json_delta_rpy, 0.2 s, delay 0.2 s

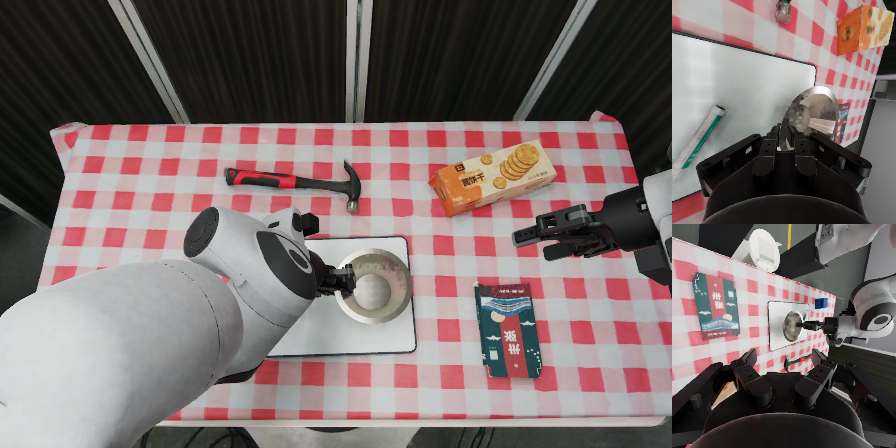R 432 -293 252, 0 68 -73, -1 73 68, 85. L 423 -23 68, 0 -54 -84, 6 -84 54, 9. Camera 194 -18 897, 39 1 -92, -1 -100 -1

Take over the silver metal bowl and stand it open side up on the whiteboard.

{"right": {"position": {"x": -0.2, "y": 0.0, "z": 0.4}}, "left": {"position": {"x": 0.0, "y": 0.1, "z": 0.4}, "rotation": {"roll": 0.1, "pitch": -0.1, "yaw": 0.1}, "grip": 0.00}}
